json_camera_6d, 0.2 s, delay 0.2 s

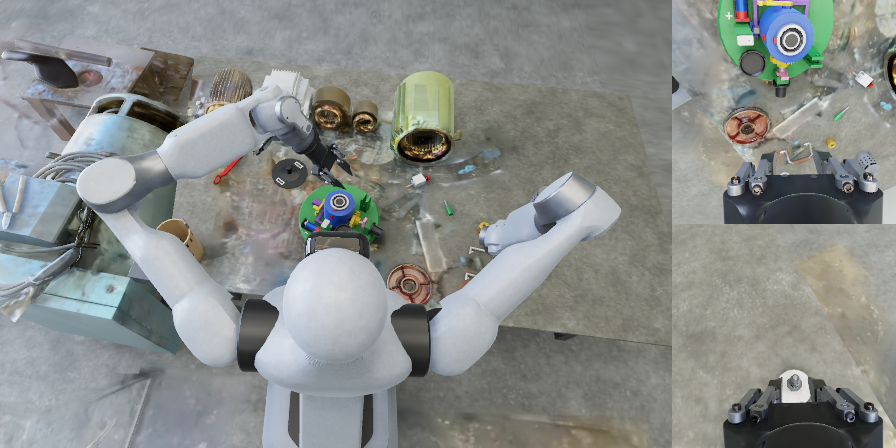R 576 218 1295, 43 62 66, -49 77 -41, 29. L 28 -115 1081, 55 43 72, 42 -88 20, 42. Camera 1291, 1 -46 -89
{"right": {"position": [0.576, 0.218, 1.295], "rotation": [0.759, 0.150, -0.634, -0.493, 0.768, -0.408], "gripper": 0.029}, "left": {"position": [0.028, -0.115, 1.081], "rotation": [-0.723, -0.193, 0.663, 0.422, -0.884, 0.203], "gripper": 0.042}}

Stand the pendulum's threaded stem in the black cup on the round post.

{"right": {"position": [0.578, 0.221, 1.298], "rotation": [0.760, 0.149, -0.632, -0.491, 0.769, -0.409], "gripper": 0.000}, "left": {"position": [0.028, -0.115, 1.081], "rotation": [-0.723, -0.193, 0.663, 0.422, -0.883, 0.203], "gripper": 0.042}}
